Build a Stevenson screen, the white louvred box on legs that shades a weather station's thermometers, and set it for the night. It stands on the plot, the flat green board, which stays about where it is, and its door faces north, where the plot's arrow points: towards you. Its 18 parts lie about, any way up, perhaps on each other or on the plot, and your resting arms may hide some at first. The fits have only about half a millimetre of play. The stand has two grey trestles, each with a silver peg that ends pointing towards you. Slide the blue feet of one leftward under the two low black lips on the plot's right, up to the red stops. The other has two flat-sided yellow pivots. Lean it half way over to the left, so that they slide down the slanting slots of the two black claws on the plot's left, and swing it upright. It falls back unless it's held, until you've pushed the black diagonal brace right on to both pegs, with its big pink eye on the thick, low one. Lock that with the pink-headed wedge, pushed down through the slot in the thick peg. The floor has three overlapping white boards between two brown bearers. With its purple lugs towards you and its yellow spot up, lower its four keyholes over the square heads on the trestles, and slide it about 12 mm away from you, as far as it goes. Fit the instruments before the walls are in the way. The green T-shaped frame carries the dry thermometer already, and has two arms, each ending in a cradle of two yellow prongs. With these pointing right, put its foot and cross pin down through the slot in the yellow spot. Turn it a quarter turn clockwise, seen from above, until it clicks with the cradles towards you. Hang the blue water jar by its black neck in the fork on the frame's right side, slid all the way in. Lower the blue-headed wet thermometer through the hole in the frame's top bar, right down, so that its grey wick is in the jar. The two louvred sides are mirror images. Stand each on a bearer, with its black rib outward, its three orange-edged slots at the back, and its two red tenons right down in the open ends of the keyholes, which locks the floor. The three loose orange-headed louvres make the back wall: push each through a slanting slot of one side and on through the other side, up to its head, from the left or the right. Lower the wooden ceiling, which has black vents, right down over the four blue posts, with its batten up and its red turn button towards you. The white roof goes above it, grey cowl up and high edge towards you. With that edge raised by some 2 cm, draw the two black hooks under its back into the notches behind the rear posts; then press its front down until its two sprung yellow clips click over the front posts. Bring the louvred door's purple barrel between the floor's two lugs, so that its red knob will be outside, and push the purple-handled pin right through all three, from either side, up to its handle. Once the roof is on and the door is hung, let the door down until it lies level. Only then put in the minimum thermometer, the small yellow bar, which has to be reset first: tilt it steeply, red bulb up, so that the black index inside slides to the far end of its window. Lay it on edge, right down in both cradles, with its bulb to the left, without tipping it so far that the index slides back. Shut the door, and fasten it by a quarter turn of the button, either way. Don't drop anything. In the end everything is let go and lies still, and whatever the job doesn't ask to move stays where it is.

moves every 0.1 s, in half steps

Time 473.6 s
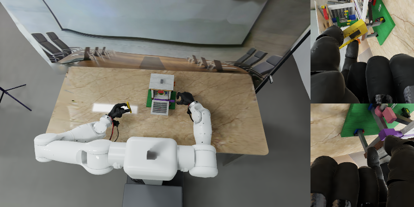C562 R533797412415550513484498401021e562772292 L451779388598487516493551586016e367717307

L486504509496496502490
L492502506
L498500504
hold
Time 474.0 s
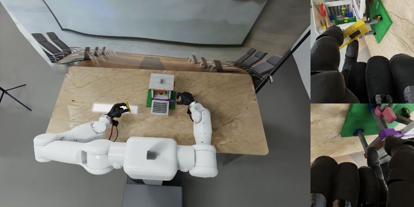C562 R533797412415550513484498401021e562772292 L449780389598488518491553585016e367717306

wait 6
L512492503492490492490
L523486509481480485490
L536478504479478481490
L536478504481478481490
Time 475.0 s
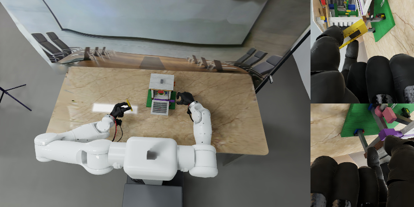C562 R533797412415550513484498401021e562772292 L452778392592482534484564575016e368718307

L538478506481478481490
L538478506479478481490
L538476506481480479490
L538474506481480479490
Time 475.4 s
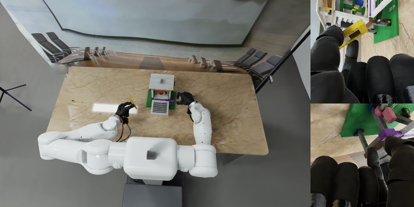C562 R533797412415550513484498401021e562772292 L458774394582477553482577561016e369722311

L538480506481478481490
L542478506481478481490
L544484508481480481490
L548486507481480479490
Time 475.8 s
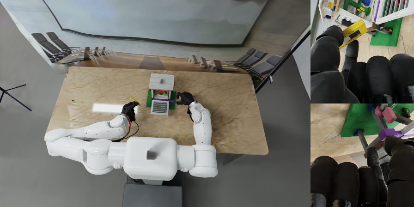C562 R533797412415550513484498401021e562772292 L465772396568477570483588545016e374729317

L550492507481478479490
L556494507481478479490
L558502507481478479490
L559506509481478481490
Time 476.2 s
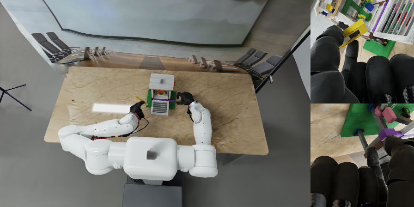C562 R533797412415550513484498401021e562772292 L474773397551480584489595529016e384740325

L563512509481478481490
L567514508481478479490
L567518508479478479490
L565518508479478481490
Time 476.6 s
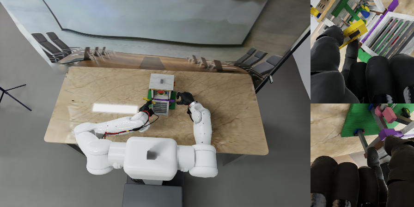C562 R533797412415550513484498401021e562772292 L486776399534488593499599513016e399748334

L564518506479476481490
L565516508481476481490
L559506519487482487490e569470560
L557516515483482485490
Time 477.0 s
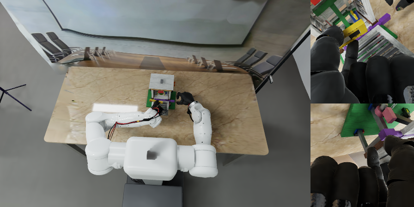C562 R533797412415550513484498401021e562772292 L498781401516499599512599499016e413743347

L535508510492488492490
L525506517494492494490
L519512525494492494490
L517508525496494494490
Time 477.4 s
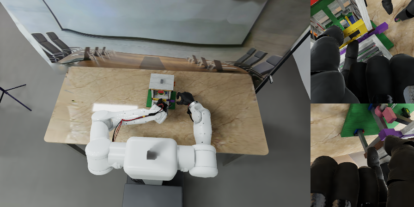C562 R533797412415550513484498401021e562772292 L504782405510503599517598495015e420744349

L511508519e515488511
L505506520e509482514
L499500522
L501502516
